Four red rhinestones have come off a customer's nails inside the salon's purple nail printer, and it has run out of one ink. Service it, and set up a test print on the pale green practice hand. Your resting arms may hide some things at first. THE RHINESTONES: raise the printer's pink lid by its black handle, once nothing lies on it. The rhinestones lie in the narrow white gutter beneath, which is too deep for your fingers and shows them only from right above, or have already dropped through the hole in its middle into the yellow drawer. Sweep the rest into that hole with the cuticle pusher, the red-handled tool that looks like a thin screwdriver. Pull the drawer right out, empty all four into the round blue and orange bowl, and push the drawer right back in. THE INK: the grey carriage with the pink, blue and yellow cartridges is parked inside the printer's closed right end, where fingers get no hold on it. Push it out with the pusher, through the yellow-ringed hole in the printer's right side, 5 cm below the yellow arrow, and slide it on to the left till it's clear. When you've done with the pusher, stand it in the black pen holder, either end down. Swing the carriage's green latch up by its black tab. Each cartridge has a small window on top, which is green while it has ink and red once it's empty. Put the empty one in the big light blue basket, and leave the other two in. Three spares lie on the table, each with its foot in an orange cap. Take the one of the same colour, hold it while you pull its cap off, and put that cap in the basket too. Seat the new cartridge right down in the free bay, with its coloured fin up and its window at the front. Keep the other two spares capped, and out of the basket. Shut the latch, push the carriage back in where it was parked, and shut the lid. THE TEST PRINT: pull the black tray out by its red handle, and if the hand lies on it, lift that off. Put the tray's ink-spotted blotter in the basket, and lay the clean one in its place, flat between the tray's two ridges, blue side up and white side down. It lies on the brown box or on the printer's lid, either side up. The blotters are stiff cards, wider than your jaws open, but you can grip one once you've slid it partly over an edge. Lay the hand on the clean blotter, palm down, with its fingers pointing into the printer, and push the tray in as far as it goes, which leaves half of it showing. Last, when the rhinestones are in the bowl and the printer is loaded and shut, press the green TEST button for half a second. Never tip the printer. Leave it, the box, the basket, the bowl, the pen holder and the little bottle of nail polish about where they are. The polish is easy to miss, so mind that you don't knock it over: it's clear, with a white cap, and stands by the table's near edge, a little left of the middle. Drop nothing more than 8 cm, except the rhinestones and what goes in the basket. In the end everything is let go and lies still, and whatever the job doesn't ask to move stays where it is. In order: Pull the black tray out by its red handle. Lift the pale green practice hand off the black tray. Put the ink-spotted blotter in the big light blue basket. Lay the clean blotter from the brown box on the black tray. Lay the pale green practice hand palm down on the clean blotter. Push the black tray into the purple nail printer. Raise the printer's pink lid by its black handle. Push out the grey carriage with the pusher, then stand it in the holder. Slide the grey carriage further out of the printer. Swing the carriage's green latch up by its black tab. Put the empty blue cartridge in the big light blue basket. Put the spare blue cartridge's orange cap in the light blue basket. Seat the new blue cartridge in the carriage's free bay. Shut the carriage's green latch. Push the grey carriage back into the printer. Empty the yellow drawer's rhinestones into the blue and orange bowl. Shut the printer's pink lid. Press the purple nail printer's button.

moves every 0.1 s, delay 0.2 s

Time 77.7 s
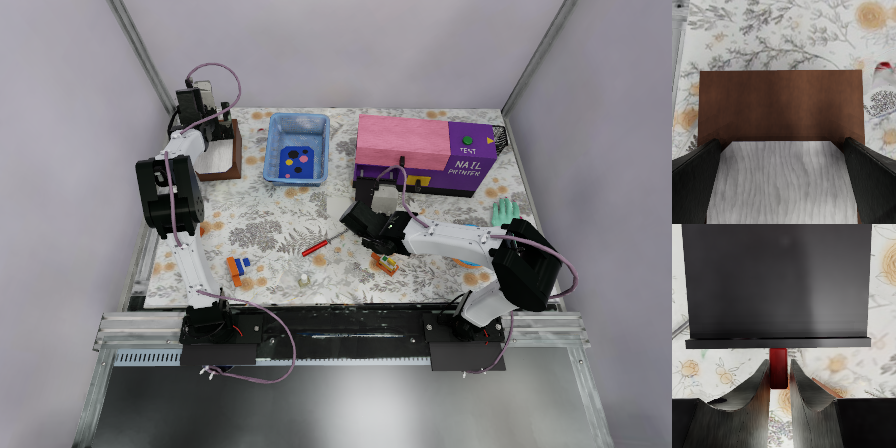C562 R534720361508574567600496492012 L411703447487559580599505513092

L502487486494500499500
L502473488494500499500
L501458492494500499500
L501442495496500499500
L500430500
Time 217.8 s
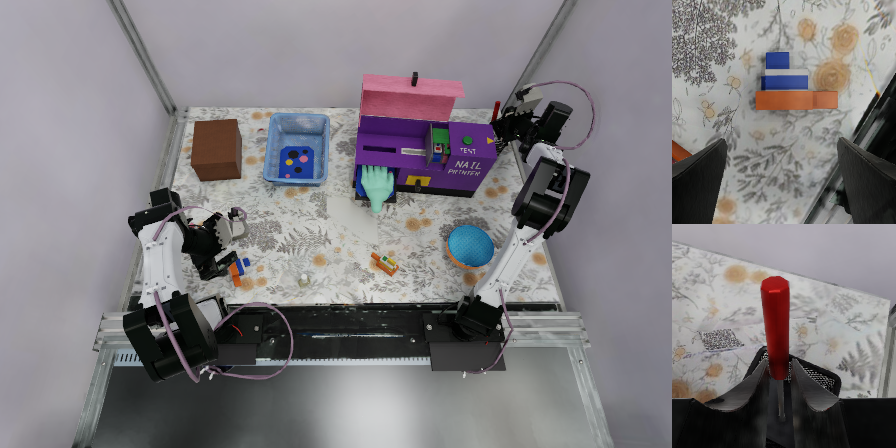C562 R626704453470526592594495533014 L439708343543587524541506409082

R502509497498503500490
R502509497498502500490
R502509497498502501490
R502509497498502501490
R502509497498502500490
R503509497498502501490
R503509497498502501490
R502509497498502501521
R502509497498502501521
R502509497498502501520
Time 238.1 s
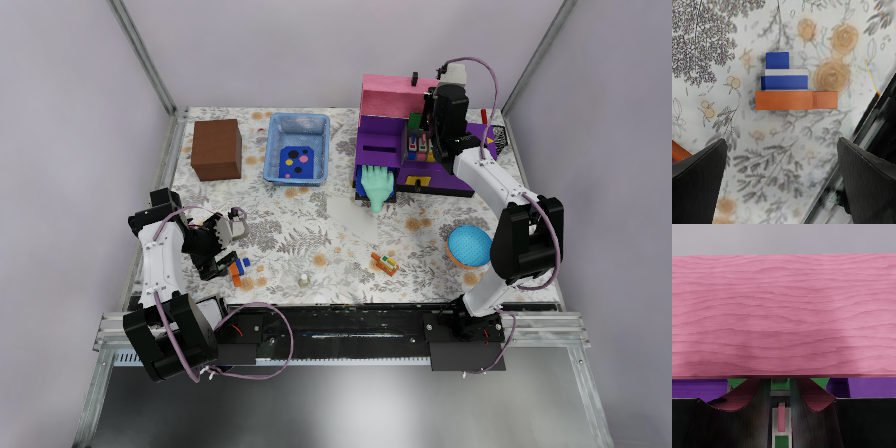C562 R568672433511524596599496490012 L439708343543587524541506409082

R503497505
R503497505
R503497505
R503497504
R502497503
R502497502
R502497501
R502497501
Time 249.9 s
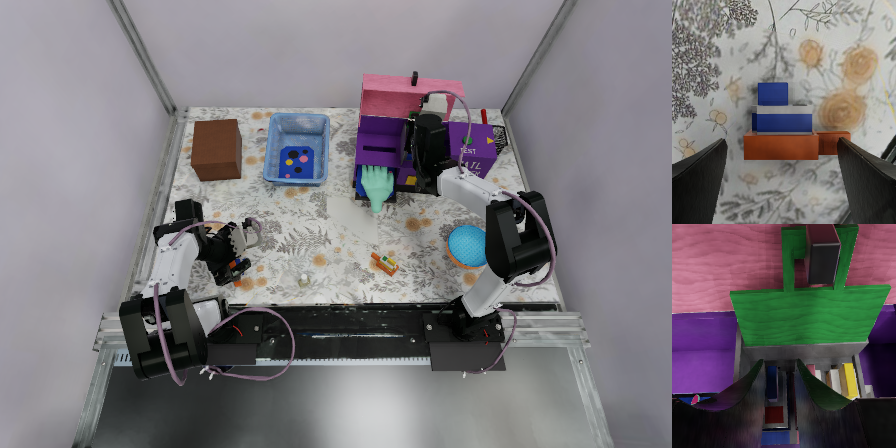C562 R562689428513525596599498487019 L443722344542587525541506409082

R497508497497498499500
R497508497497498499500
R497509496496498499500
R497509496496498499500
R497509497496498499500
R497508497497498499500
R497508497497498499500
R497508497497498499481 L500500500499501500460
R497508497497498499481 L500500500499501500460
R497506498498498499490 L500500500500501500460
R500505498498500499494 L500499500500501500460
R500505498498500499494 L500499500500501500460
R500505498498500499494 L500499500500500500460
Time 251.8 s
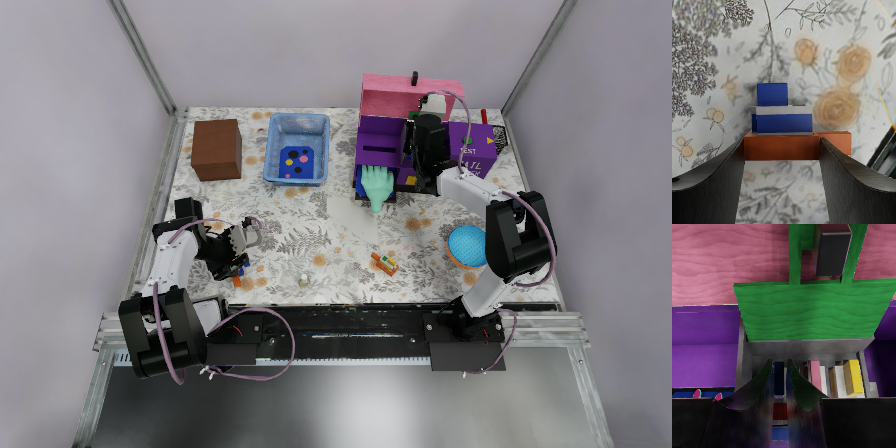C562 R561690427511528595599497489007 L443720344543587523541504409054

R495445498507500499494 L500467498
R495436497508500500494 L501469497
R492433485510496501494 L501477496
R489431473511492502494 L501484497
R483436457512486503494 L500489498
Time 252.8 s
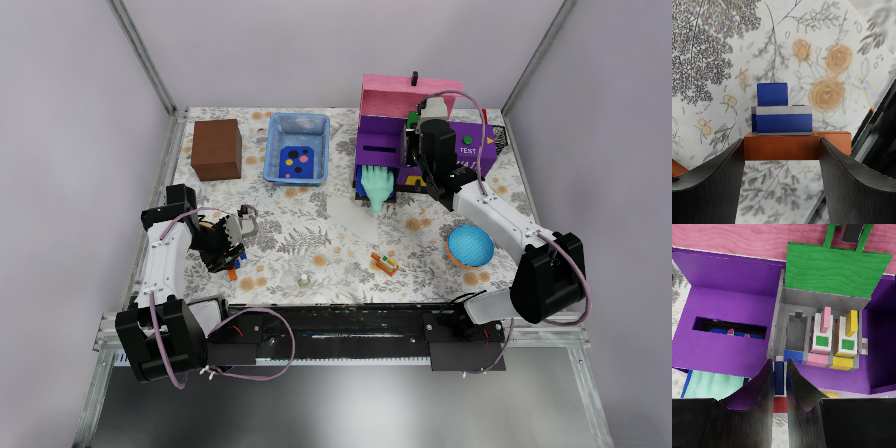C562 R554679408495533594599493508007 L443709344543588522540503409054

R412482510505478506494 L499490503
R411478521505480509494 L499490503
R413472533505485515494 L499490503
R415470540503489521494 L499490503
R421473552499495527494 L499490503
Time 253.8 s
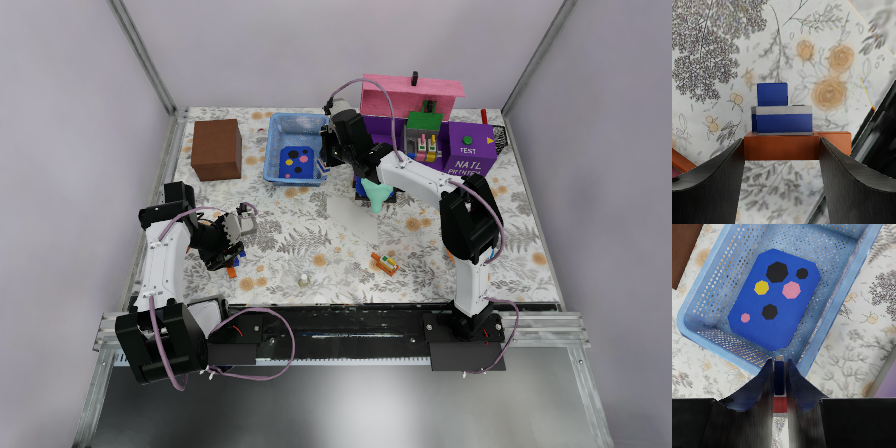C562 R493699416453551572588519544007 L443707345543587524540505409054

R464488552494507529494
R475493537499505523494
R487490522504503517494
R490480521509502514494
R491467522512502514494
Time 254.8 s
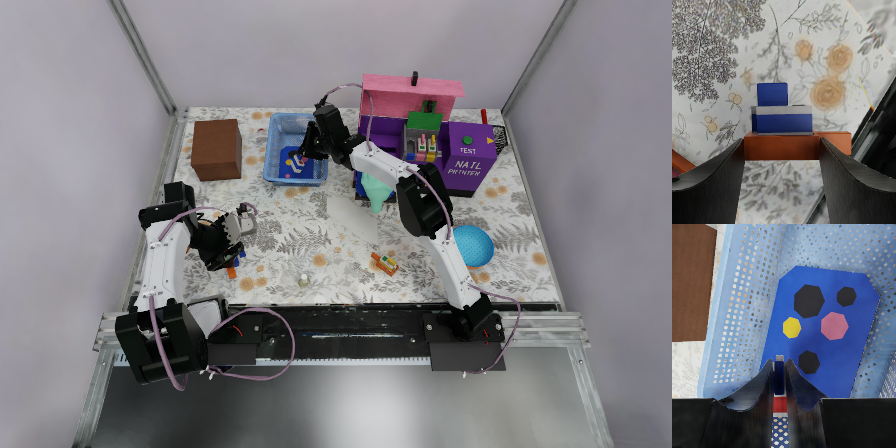C562 R478716429447556564583550525007 L443707345543587524540505409054

R494461524514501511494
R494461523514501510494
R494461523514501510494
R495461523514502510494
R495461523514502510494
R495461523514502510494
R494460524514502510494
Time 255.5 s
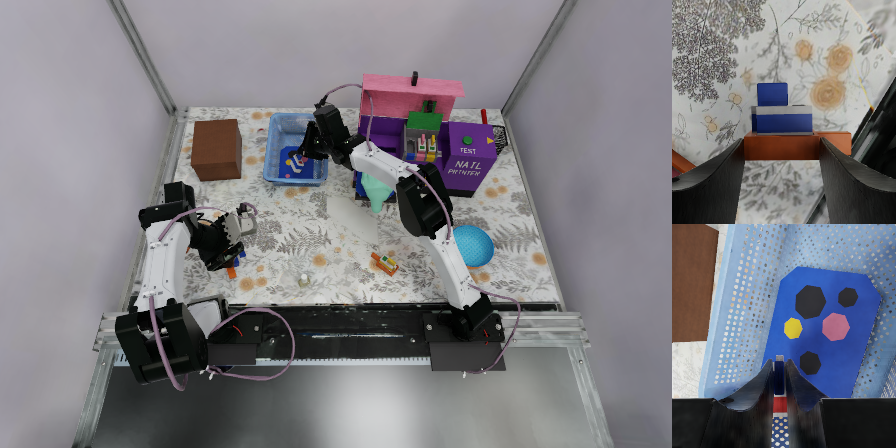C562 R477716429446556564583550526007 L443707345543587524540505409054

R494459524514502511494
R494461523513502510494
R495462522513502510494
R495462522513502509494
R495463522512502509494
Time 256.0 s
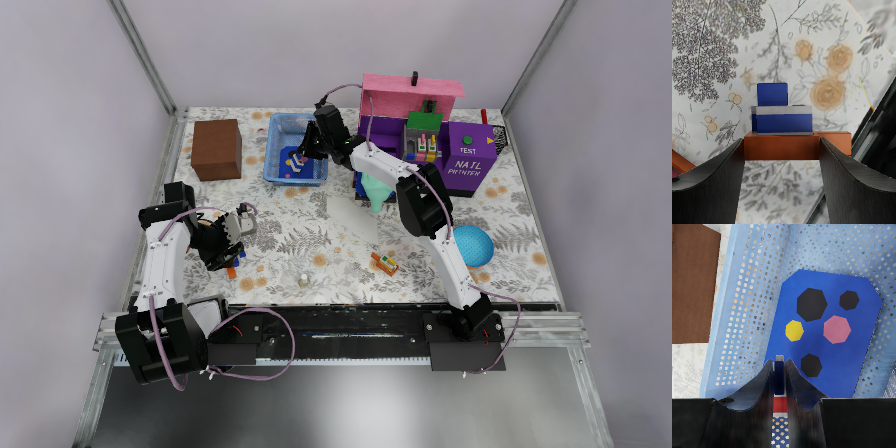C562 R477716430446555564582551526007 L443707345543587524540505409054

R495463521512502509494
R495463521512502509494
R496463521512502509494
R496463521512502509494
R496463521512502509494
R496463521512502509494
R496463521512502509494
R495464520512501509494
R494467517511501508494
R493471512509500507494
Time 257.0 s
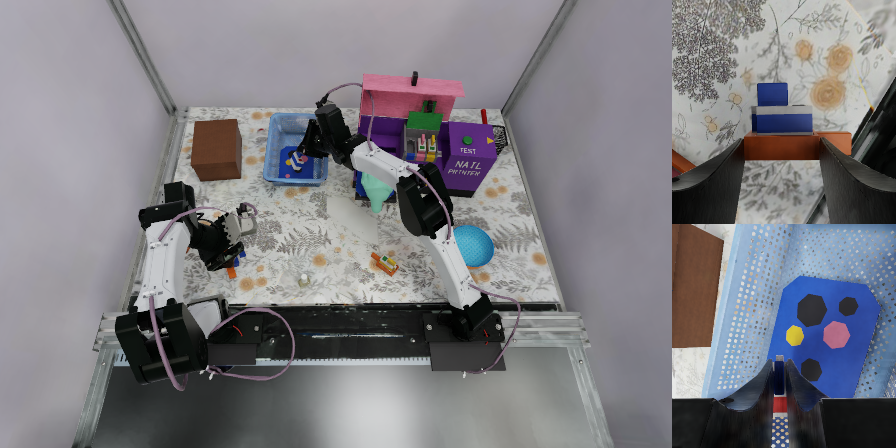C562 R477715431446552566582552526007 L443707345543587524540505409054

R492476508508500505494
R492478507507500505494
R493478506507500504494
R493478506507500504494
R493479506506500504494
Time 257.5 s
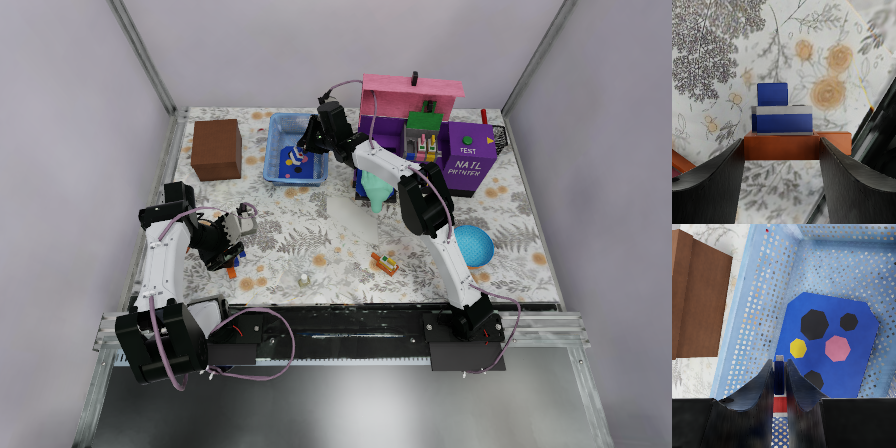C562 R477712434445549568580553527007 L443707345543587524540505409054

R493479506506499504494
R493479506506499504494
R493480506506500504494
R494483505506500504494
R494483505505500504494
R494483505506500504494
R494483505506499504494
R494484505506499503494
R494484504505500503494
R494484504505500503494
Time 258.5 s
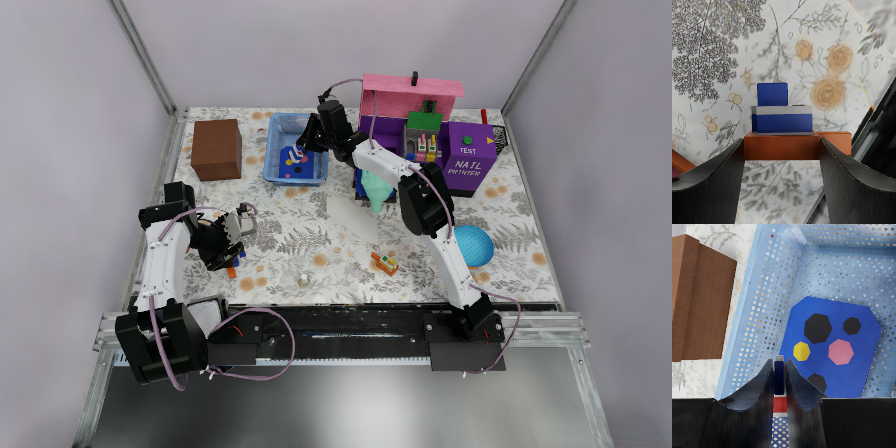C562 R477711434445548568580553528007 L443707345543587524540505409054

R494484504505500503494
R494484504505500503494
R494484504505499503494
R494484504505499503522
R495484504505500503522
R495485504505500503520
R495487503504500503500
R495487503504500503500
R495488503504499503500
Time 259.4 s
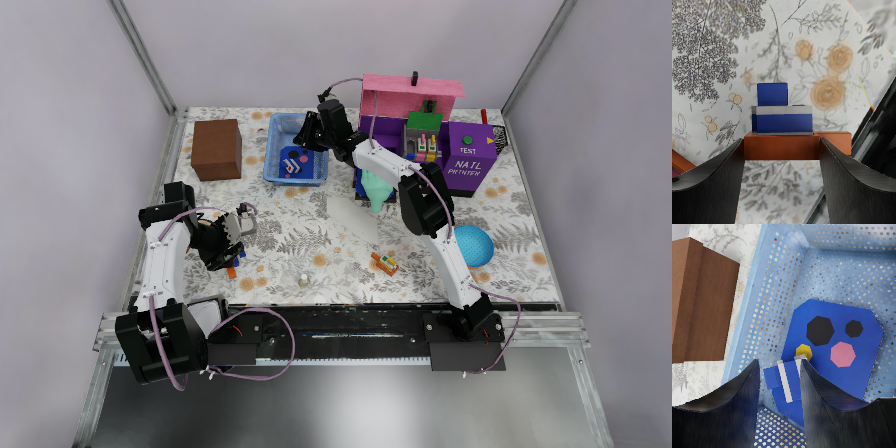C562 R477710435444547569580554528027 L443707345543587524540505409054

R496488503504499502500
R497475498504499502500
R499461493504499502500
R503443481504500504500
R507426469505500505500
R514419446507502511500 L511491505502501496490
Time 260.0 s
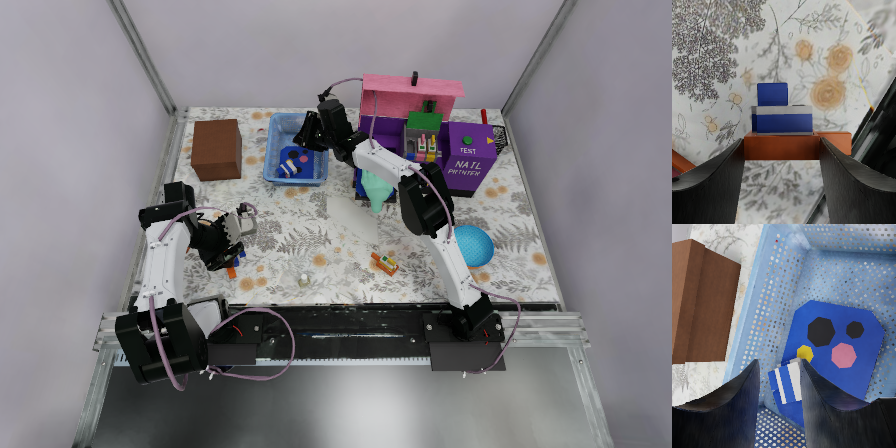C562 R477709435444546569579554528027 L443707345543587524540505409055

R516422428509502515500 L522483510505501493490
R518437417509502519500 L537471517508502488490
R517445420511503522500 L547464521510501483490
R525455428510504524500 L551460525511500481490
R533463434509504525500 L552460528512499480490
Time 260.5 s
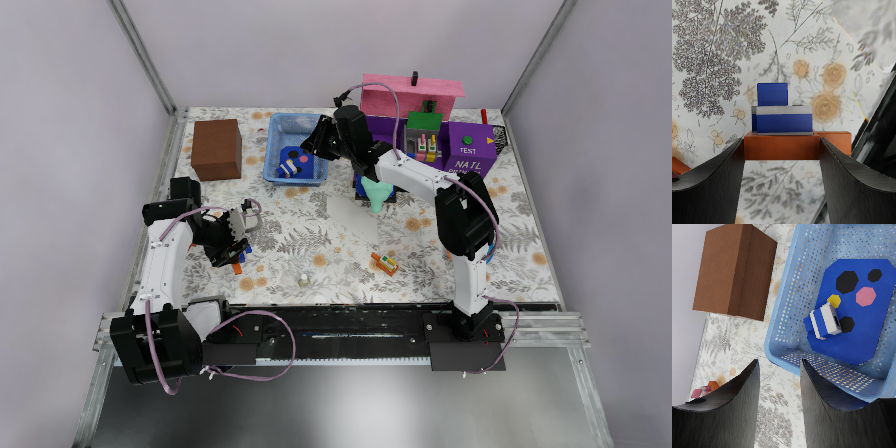C562 R485690411441540570574561528027 L449702347548584525537506407054

R539468439508503526500 L552462529512499479490
R542471442507503526500 L551464530512499479490
R539474447507502525500 L549465532513498479490
R536477451506501523500 L549464533514498479490
R527480462505500519500 L549466533515499480490
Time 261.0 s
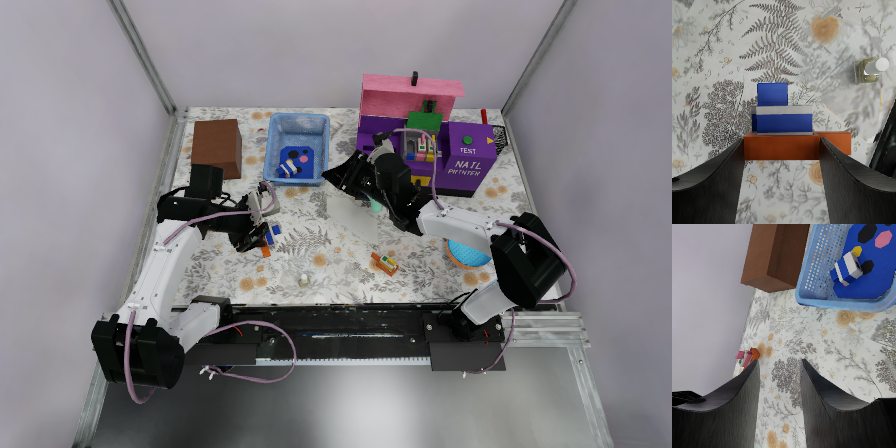C562 R500685384436523573559576528027 L467690353564570531536509407054

R520484471504499515500 L548469533514499480490
R511487483503499510500 L547474532514499480490
R505493491502499506500 L546478532512499480490
R501497495502499503500 L546479531513499481490
R500500496 L545477532513499481490
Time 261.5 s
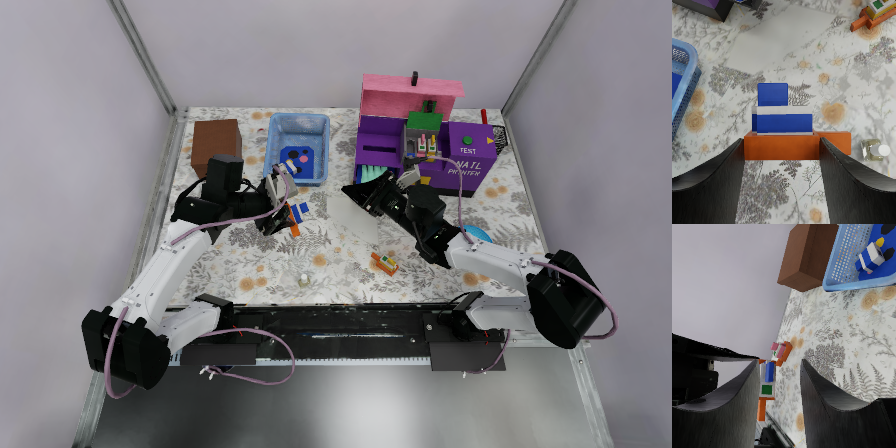C562 R510679373434509575545585529027 L483679362577551539536515408054

R500501496 L538476529514499483490
R500502496 L531478527513497485490
R500503496 L518482522511496489490
R501503496 L510487516509496492490
R501503496 L503491512507496495490
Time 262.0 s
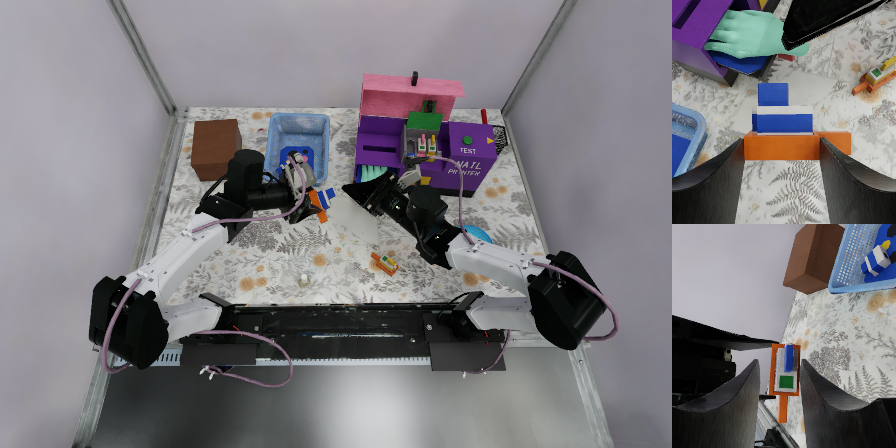C562 R509678373434507575543585530027 L497675368585535539536516408054

R501503496 L501495510506496496490
R501503496 L500498509505496497490
R501503496 L499499508504496498490
R501503496 L499499508504496498490
R501503496 L499499508504496498490
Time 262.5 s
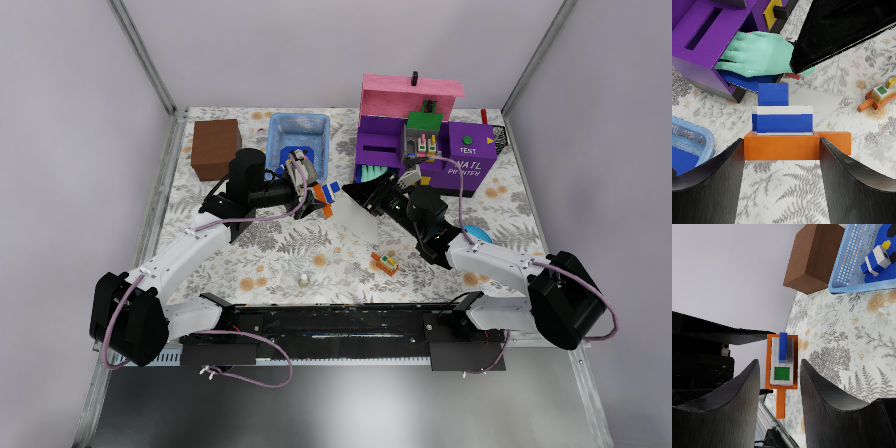C562 R509678373434507575543585530027 L499672370587530541537518409054

R501503496 L499499508504496498490
R501503496 L499499508504496498490
R501502497 L499499508504496498490
R500500497 L499499508504496498490
R500499497 L499498507504497498490
R500500497 L500496506504498498490
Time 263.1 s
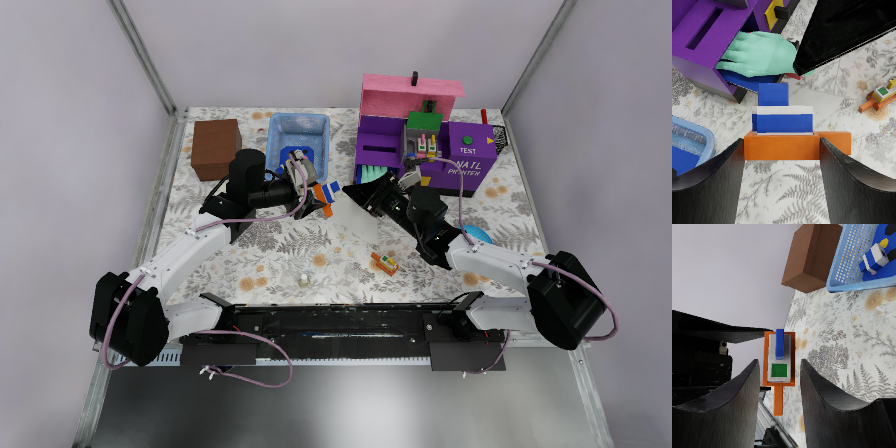C562 R510679372434507575543585530027 L498673370586529541538518409054

R500500497 L500494504503499499490
R500500497 L501495503503499499490
R500500497 L500496502
R500500497 L500496502
R500500497 L501496501
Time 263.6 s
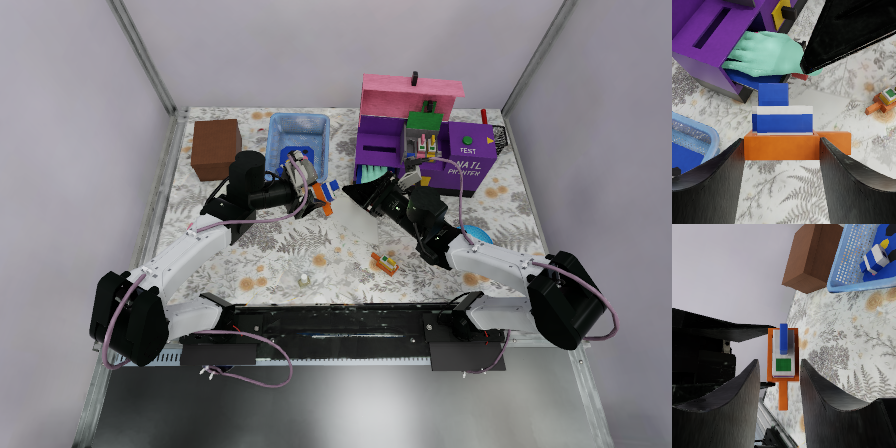C562 R510679372434507575543585530027 L498673371585528544540519410054

R500500498 L501496501
R500499498 L501496501
R500498498 L501496501
R500498498 L501496500
R500499499 L501496500
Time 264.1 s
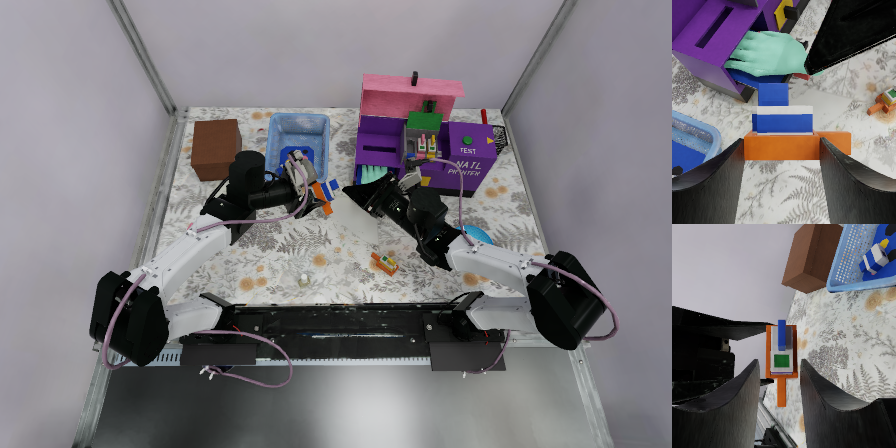C562 R510679372434507575543585530027 L498673372585528544540519411054

R499499499 L501497500
L501497500
L501497500
L500497500
L501497500
L501498500
L500497500
L500497500
L501498500
L501498500
R495499504500501501500 L500497500
R490498508 L500498500
R486497512500502501500 L500498500
R485495515501503501500 L500498500
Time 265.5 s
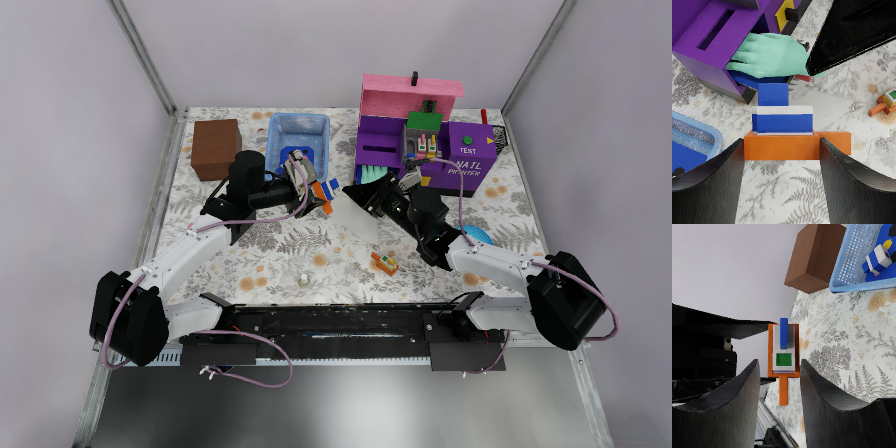C562 R509679372433506574542585531027 L498672372585527545540520411055

R488486515502503503500 L500498500
R491483515503504504500 L501498500
R493484515503504503500 L501498500
R493487515502504503500 L500498500
R493490515502503503500
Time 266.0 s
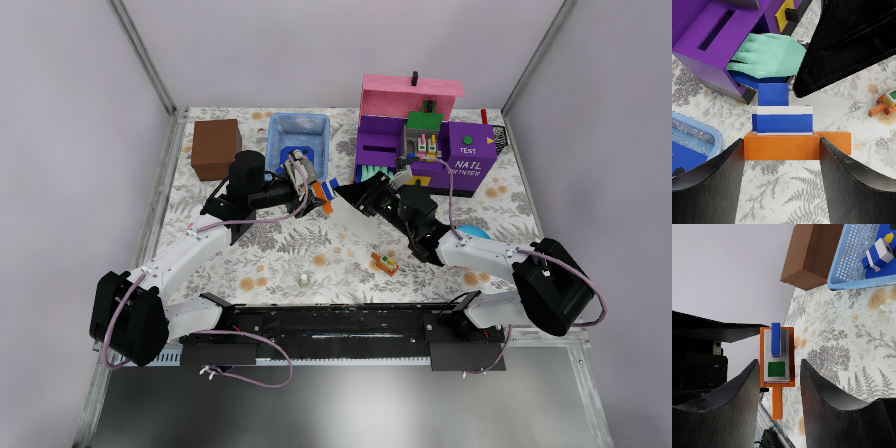C562 R505681374433508574543585530027 L498672372585527545540520411055

R494491514502503503500
R495491513502503503500
R497488512502503503500
R498486510502503503500
R498487509502503502500
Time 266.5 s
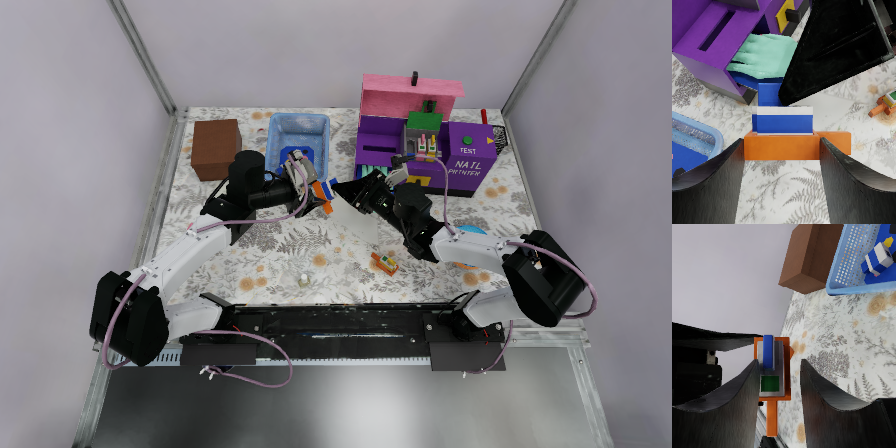C562 R503682376433508574543585530027 L498672372585527545540520411055

R499488509502502502500
R499488509502503502500
R499489509501503502500
R499489509501502502500
R499489509501503502500
R499489509501503502500
R499490509501503502500
R499490508501502502500
R499490508501502502500
R499490508501503502500
R499490509501503502500
R499490508501503502500
R499490508501502502500
R499490509501503502500
R499490509501503502500
R499490508501503502500
R499490508501502502500
R499490508501503502500
R499490509501503502500
R499490508501503502500
R499490508501502502500
R499490508501503502500
R499490508501503502500
R499490509501503502500
R499490509501503502500
R499490508501503502500
R499490508501503502500
R499490509501503502500
R499490508501502502500
R499490508501503502500
R499490508501503502500
R499490508501502502500
R499490509501503502500
R499490508501503502500
R499490508501503502500
R499487511501503502500
R499485514501504503500
R499484515502505503500
R499485515501505503500
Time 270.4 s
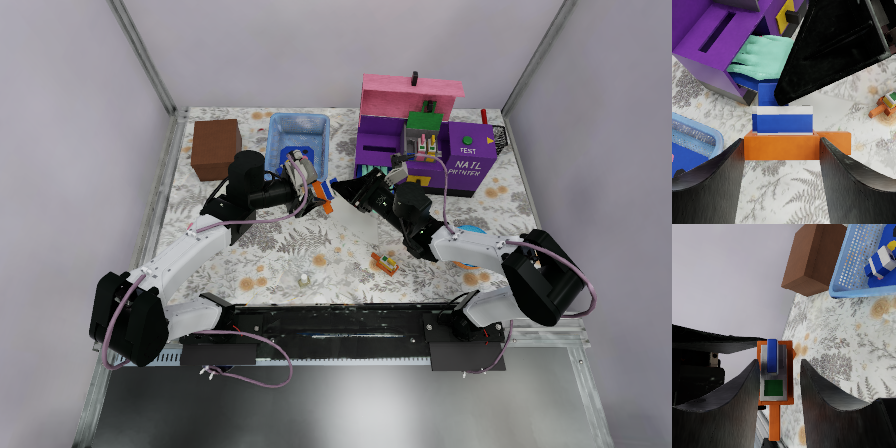C562 R503681377433506574542585531027 L498672372585527545540520411055

R500488514501505502500
R501489513501504502500
R501493510500503502500
R501497507
R501498504499502501500
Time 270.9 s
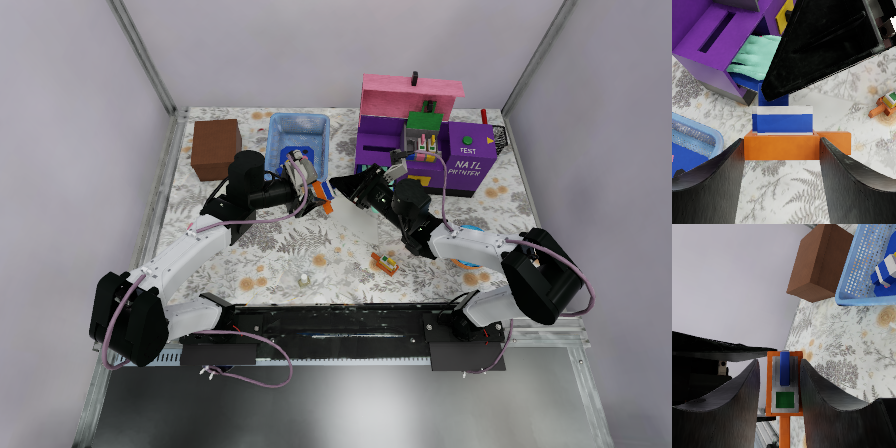C562 R502679378434505575542585531027 L498672372585527545540520411055

R501499504
R502501504499502500500
R502501504
R502501504
R502501504
R502501504
R502501504
R502501504
R502501503
R501501503
R500501502
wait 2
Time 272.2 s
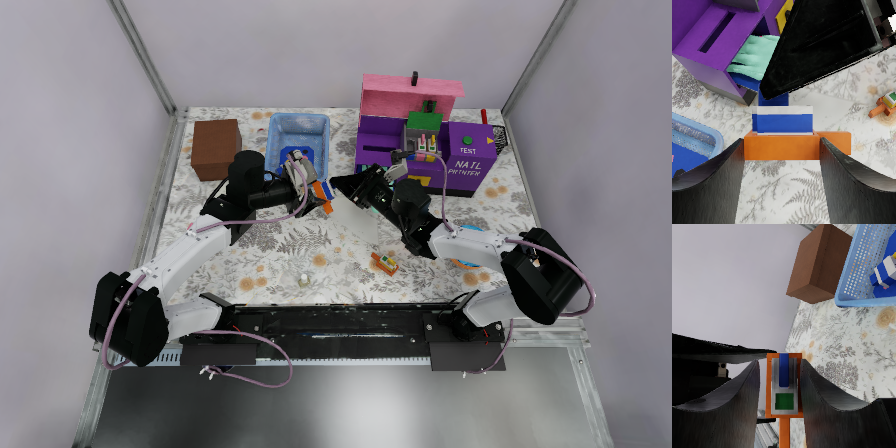C562 R502679379435505576542586531027 L498672372585527545540520411055

hold
hold
hold
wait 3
R500499500500500500473
R500499500500500500473
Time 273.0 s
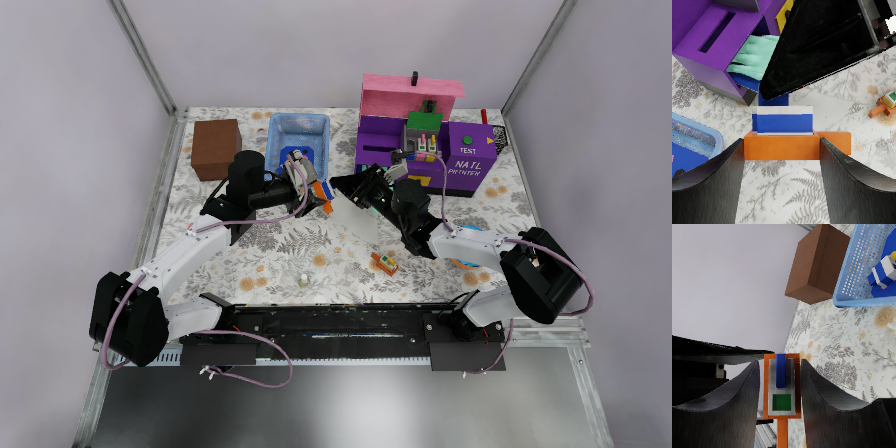C562 R502679379435505576542586530027 L498672372585527545540520411055

R500499500500500500483
R500498500500500500495
R500498500500500500495
R500498500500500501495
R507486508503504503494 L496512499495498503490
R514474515507509506494 L491523498491496506490
R514473515507509506494 L491525497491496506490
R520463520509513509494 L487534495487495508490
R527454525512517511494 L484543493484494510490
R531447528514519513494 L482549490481493512490
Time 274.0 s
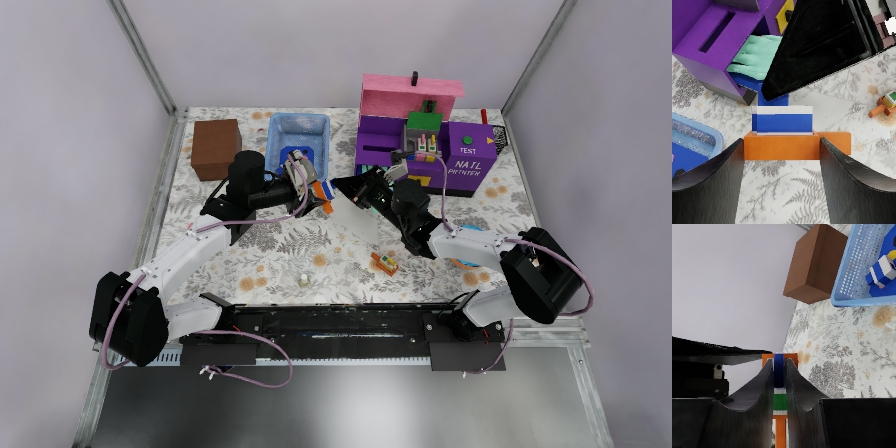C562 R503680379436506576543586530007 L498672372585527545541520411055

R536439531516522515494 L479556488478493513490
R535440530515521515494 L479554488479493513490
R534440529515521515495 L480553488479494513490
R533440528515520515495 L482551487480494512490
R525444516515514513494 L484541489483495510490
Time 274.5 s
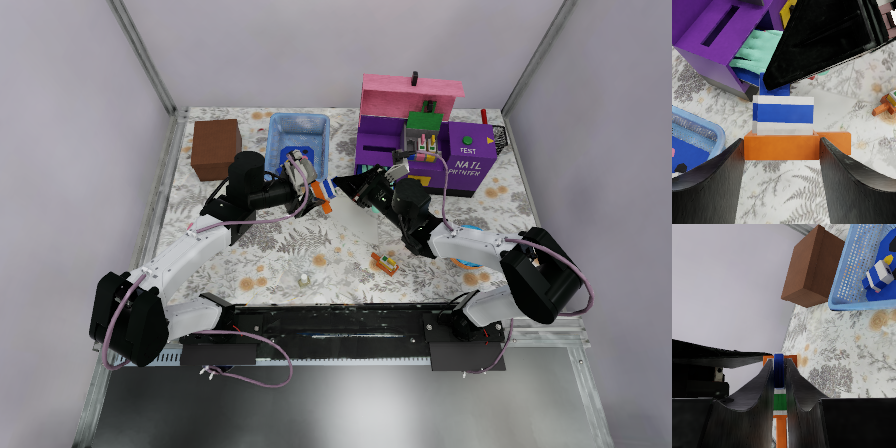C562 R505678382440504580543585529007 L497675372583531546543518411055

R517454506512509511494 L486530494488495508490
R517458505511508510494 L486529494488495508490
R517458504511507510494 L486530494488495508490
R514461502510506509494 L488526495490496507490
R514462501510505509494 L488524496491496506490
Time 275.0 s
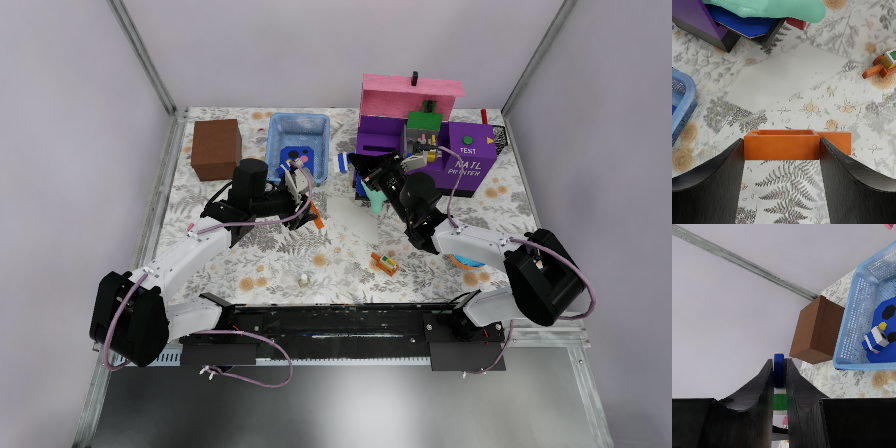C562 R513668391455492589541587529007 L493686369578544544545509411055

R512464500510504508494 L489523496491496506490
R512465499509504508494 L489523496491496506490
R510468499509503507494 L491520496492497505490
R510468498509503507494 L491520496492497505490
R510468498509503507494 L491520496492497505490
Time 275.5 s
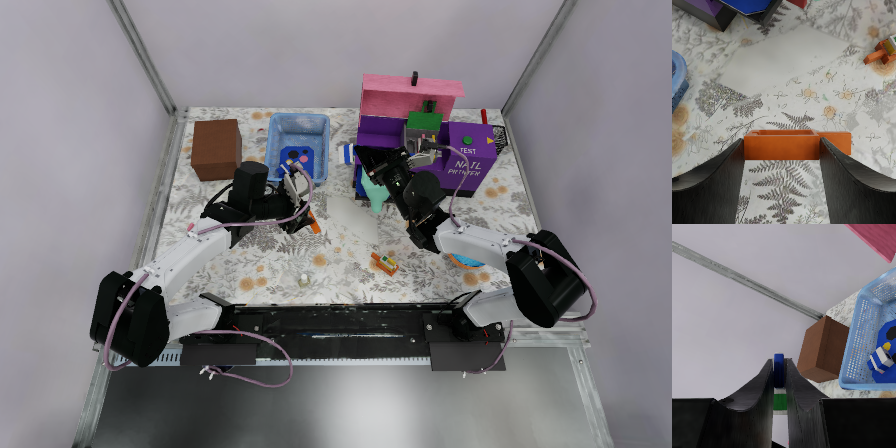C562 R516664393461486591539587530007 L491690368575549544547506412055

R511468498508503507494 L490521496491496506490
R511468498508503507494 L490521496491496506490
R509469497508502506494 L491519496492497505490
R507472497508501506494 L492517497493497504490
R505475496507501505494 L493515497494498504490
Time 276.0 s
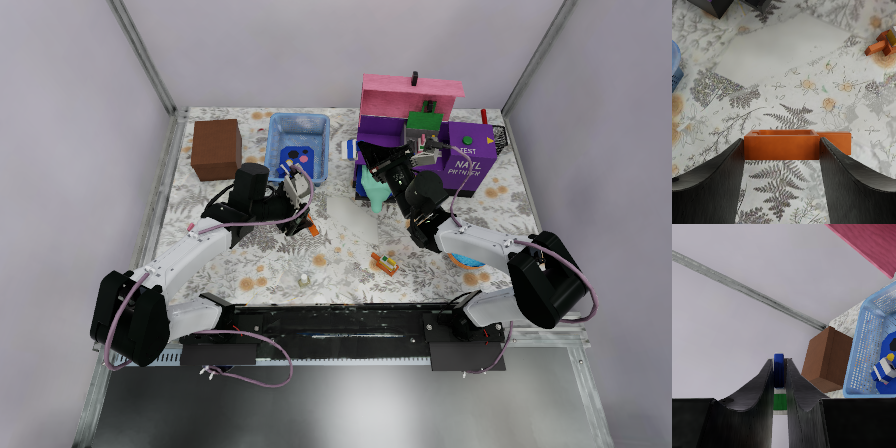C562 R518661394464483592538587530007 L490692368574552543548505412055

R505476496507501505494 L493514498494498504490
R505478496506500504494 L494513498494498503490
R504478496506500504494 L494513498494498503490
R503478496506500504494 L494512498495498503490
R503478496506500504494 L494512498495498503490
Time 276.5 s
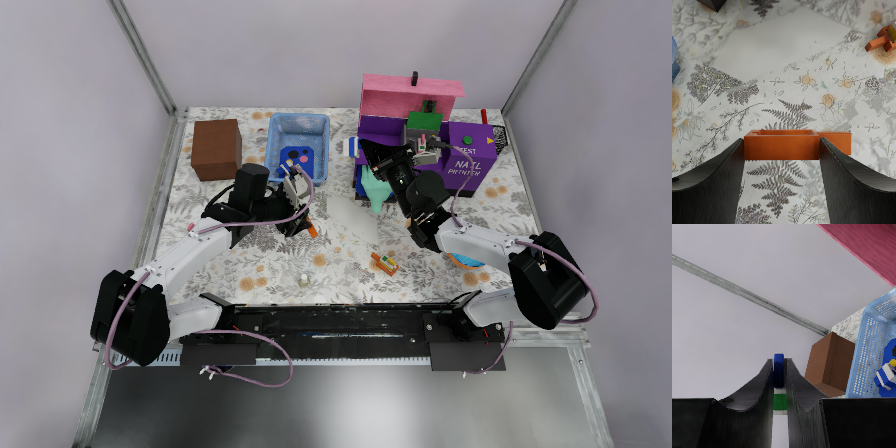C562 R519659394466482592537588531007 L489693367573553542548504412055

R503478495506500504494 L495512498495498503490
R503479495506499504494 L495512498495498503490
R503479495506499504494 L495512498495498503490
R503479495506499504494 L494512498495498503490
R503479495506499504494 L495512498495498503490
R503479495506500504494 L495511498495498503490
R503481496506500504494 L495510498496498503490
R503483496505500503494 L496509498496498502490
R502485496504499503494 L496509498496499502490
R502486496504499502494 L496509498496499502490
R502486497504499502494 L497508498496499502490
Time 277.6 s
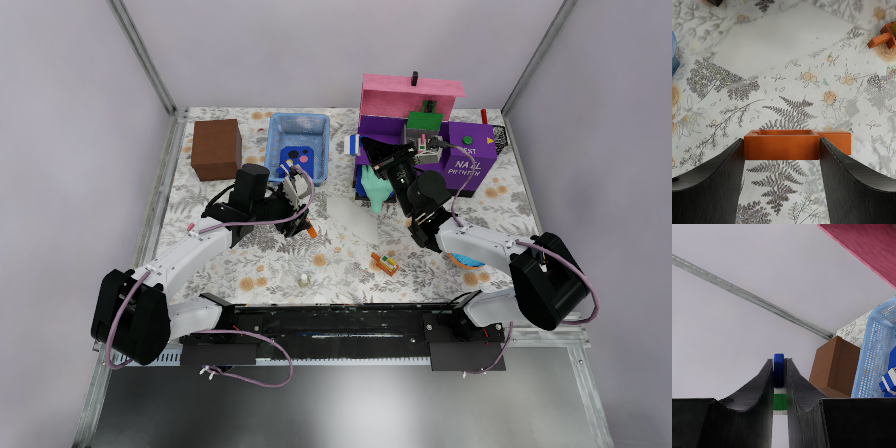C562 R519657394467480592536587532007 L489694368572555543549503413055

R502487497504500502494 L497508498496499502490
R502487497504500502494 L497508498496499502490
R501487497504499502494 L497508498496499502490
R501487497504499502494 L497507498497499502490
R501487497504499502494 L497506499497499502490
R501487497504499502494 L497504499
R501487497504500502494 L498503500
R501487497504500502494 L498502500
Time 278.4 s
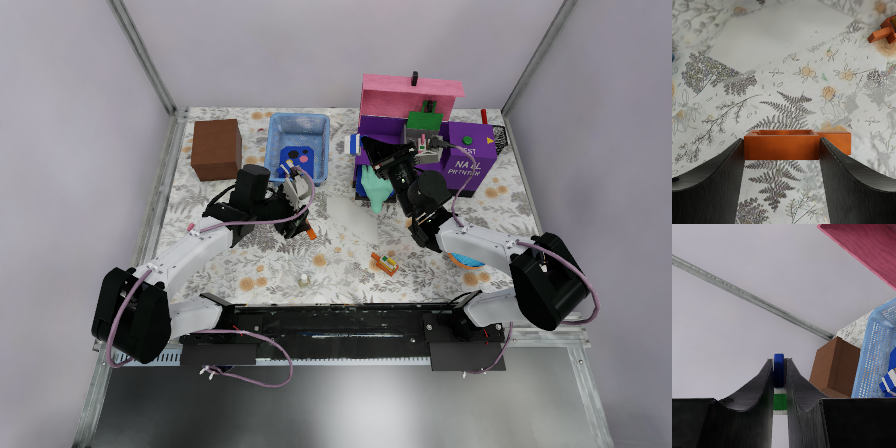C562 R519657394467479592536587532007 L489696367571557541549502413055

R501487497504499502494 L498501501
R501487497504499502494
R501487496504499502494
R501487497504499502494
R501487497503499502494
R505490498502502495494 L497494514501495499490
R510493500500504488494 L494487528502491499490
R517500503497508476494 L490474552504483498490
R522508506494511466494 L489459572507477496490
R525518509490514457494 L488453587509473495490
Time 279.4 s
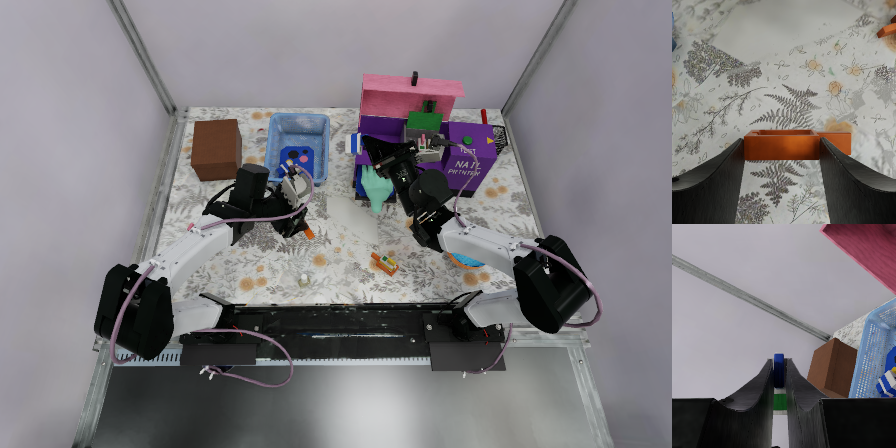C562 R521656394467480592540586532007 L486697370568559543553500415055

R526528510487515452494 L487455593510471495490
R529536511485516449494 L487466596510470495490
R532540510484517448494 L487473598511469494490
R540541511484518447494 L487481599512469494490
R547541514484518447494 L487485601513469494490
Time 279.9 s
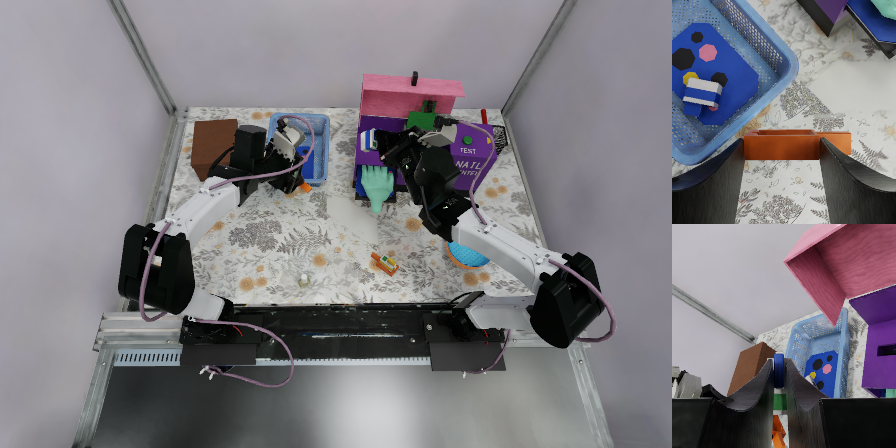C562 R530656398478498598576562518007 L480689401551556565577503436055

R560542521484517450494 L489492591514473494490
R570541525485515454494 L491498580514476494490
R561534531489511465494 L493506555513483495490
R543526534492506475494 L496510537512489495490
R519517532496501485494 L499505524511493496490
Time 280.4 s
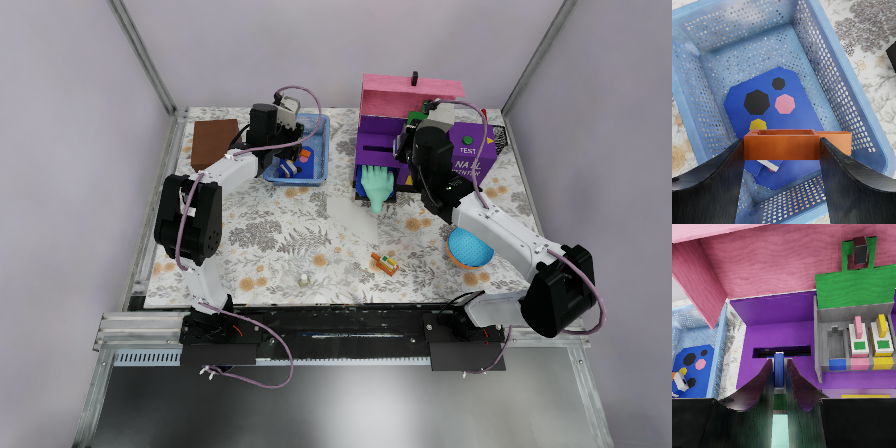C562 R551668406504518598599514494007 L474697430529553580593504463055

R505509529498498492494 L500504516511496496490
R498500518501497496494 L501500511509497497490
R495493511503497499494 L501496509507498497490
R496491506504497499494 L501490508506498497490
R497492504503498500494 L501487508506498497490
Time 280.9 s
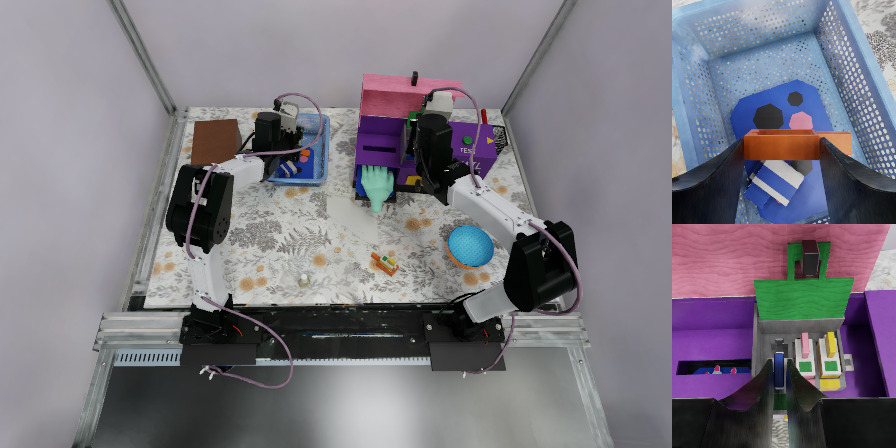C562 R560676416513525596599496488007 L472704436524549584595504470055

R497493504503498500494 L501488507506499498490
R497494503 L501488507506499498490
R497494503 L501489507505499498490
R497494503 L501489506505499498490
R497494503 L501490506505499498490
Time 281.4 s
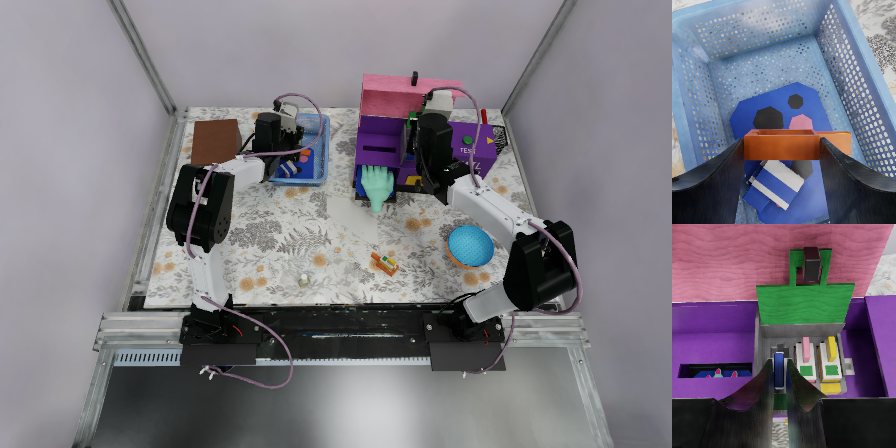C562 R560675416512524596599496488007 L473704436525548584595504470055

R497494503 L501490506505499498490
R498495503 L501490506505499498490
R498495503 L501490506505499498490
R498496503 L501490506505499498490
R498496502 L500491505504499499490
R498496502 L500493504503499499490
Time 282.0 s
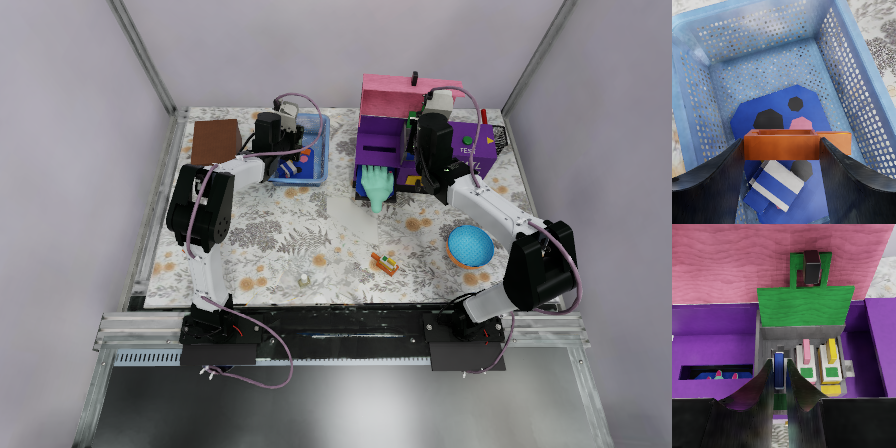C562 R560675416512523597599496488007 L473703437525547585595504470055

R498496502 L500494503503499499490
R498496502 L500494503503499499490
R498496502 L500494503503499499490
R498496502 L500494503503499499490
R499497502 L500494503503499499490
R499499501 L500495503
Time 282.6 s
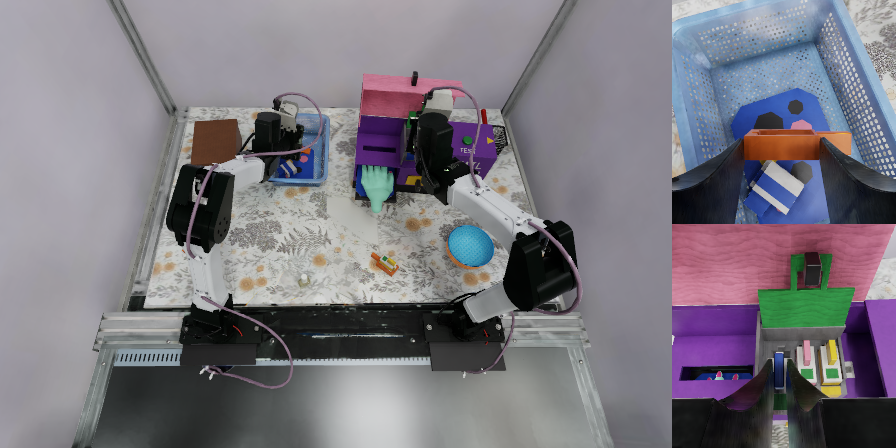C562 R559674416512522597599496489007 L473703437525546585595504470055

R500500501 L500496502
L500498501
hold
hold
hold
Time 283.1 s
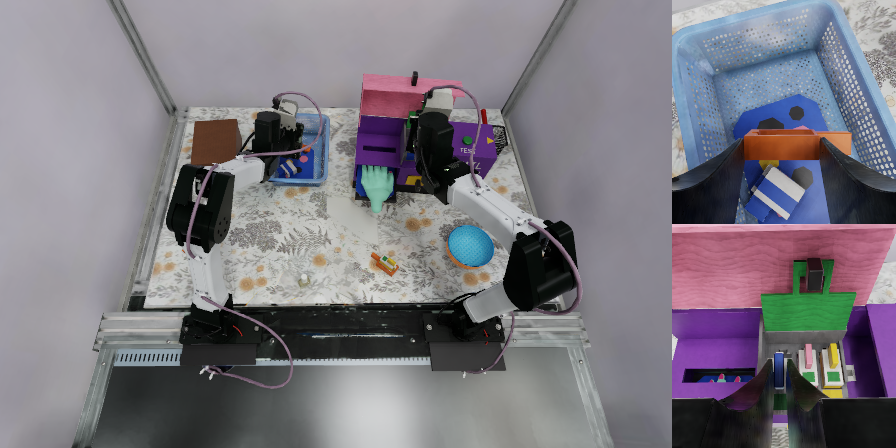C562 R559673417511521597599497489007 L473702438525543587596504471055

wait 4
L500499500500500500539
L500499500500500500539
L500499500500500500537
hold
hold
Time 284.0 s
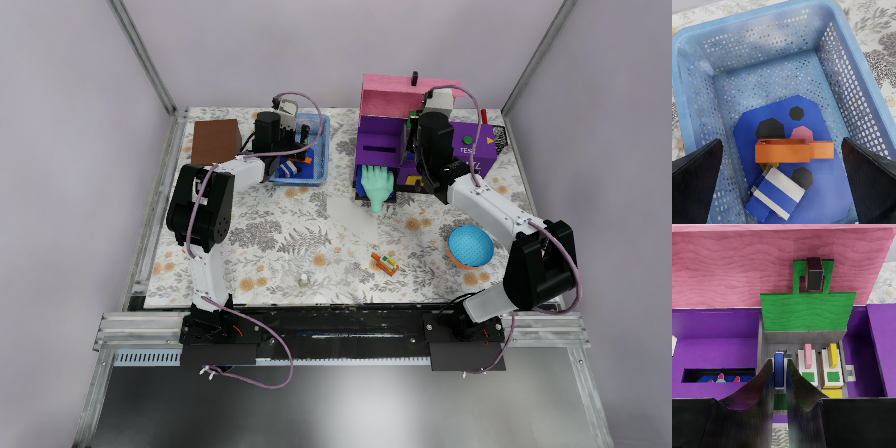C562 R559674417511522597599497489007 L473702438525543587596504471090

hold
hold
R500503505 L498486494
R501506510 L496472488
R501507512 L495464484
R501508513 L491455476501501500500
